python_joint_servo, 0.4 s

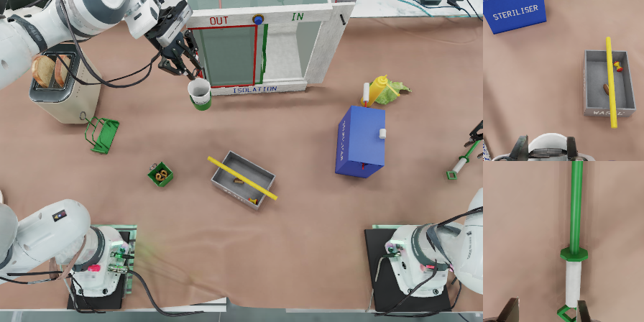R joints -119 22 77 -141 -20 126 22, 311 -761 99, -18 28 -94, -73 -68 -7, 49. L joints 34 5 -59 -109 -31 109 104, 461 176 353, -25 -49 -83, -89 46 -1, 32. Camera -50 34 1037, 33 1 -94, -1 -100 -1
right.servo_j([-2.075, 0.378, 1.338, -2.456, -0.344, 2.196, 0.376])
right.gripper.move(0.049)
left.servo_j([0.587, 0.094, -1.024, -1.905, -0.536, 1.902, 1.817])
left.gripper.move(0.032)

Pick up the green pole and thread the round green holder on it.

right.servo_j([-2.049, 0.322, 1.318, -2.447, -0.375, 2.201, 0.385])
left.servo_j([0.517, 0.288, -1.026, -1.777, -0.361, 1.806, 1.877])
left.gripper.move(0.000)
